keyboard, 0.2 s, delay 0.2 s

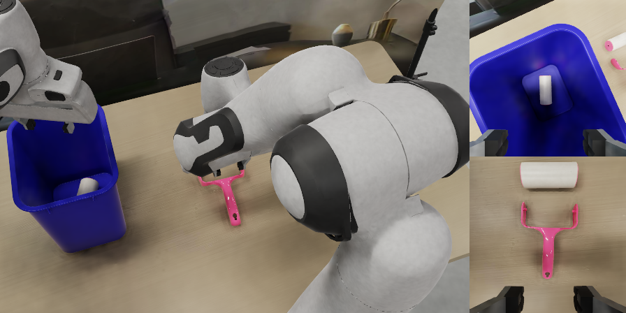R -12 940 621, 2 100 -8, 95 0 30, 41. L -348 779 610, 0 100 0, 99 0 -11, 61. Camera 1098, 0 82 57, 100 0 0

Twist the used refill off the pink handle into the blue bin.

esc
